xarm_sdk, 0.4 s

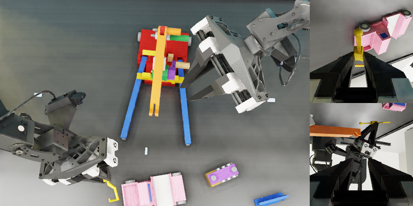R 32 -58 227, -35 66 -67, -88 -47 0, 20. L -101 100 74, -24 -50 -83, 23 -86 45, 11. Camera -149 -10 780, 27 2 -96, 3 -100 -1
right.set_servo_cartesian([31.7, -57.8, 226.7, -179.7, 48.0, -61.7])
right.set_gripper_position(309)
left.set_servo_cartesian([-100.9, 100.3, 73.8, 151.4, 18.7, 4.8])
left.set_gripper_position(166)

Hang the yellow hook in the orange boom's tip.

right.set_servo_cartesian([27.6, -57.9, 223.1, -180.1, 47.9, -61.7])
right.set_gripper_position(312)
left.set_servo_cartesian([-96.1, 74.7, 96.2, 140.4, 6.5, -10.2])
left.set_gripper_position(0)
